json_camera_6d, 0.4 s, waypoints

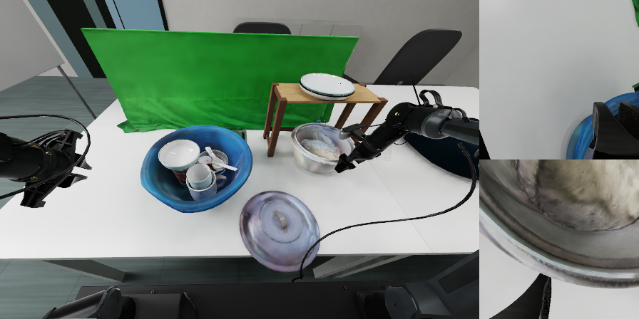R 393 16 582, -11 56 82, 89 -30 33, 100. L -356 27 363, -23 19 95, 25 -93 25, 15. Camera 527, 3 -68 -73
{"right": {"position": [0.393, 0.016, 0.582], "rotation": [-0.434, -0.772, 0.465, 0.894, -0.303, 0.331], "gripper": 0.100}, "left": {"position": [-0.356, 0.027, 0.363], "rotation": [-0.938, -0.301, -0.170, 0.253, -0.934, 0.252], "gripper": 0.015}}

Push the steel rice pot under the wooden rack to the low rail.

{"right": {"position": [0.379, -0.009, 0.600], "rotation": [-0.428, -0.789, 0.441, 0.897, -0.310, 0.316], "gripper": 0.100}, "left": {"position": [-0.356, 0.026, 0.363], "rotation": [-0.938, -0.301, -0.170, 0.254, -0.934, 0.252], "gripper": 0.015}}
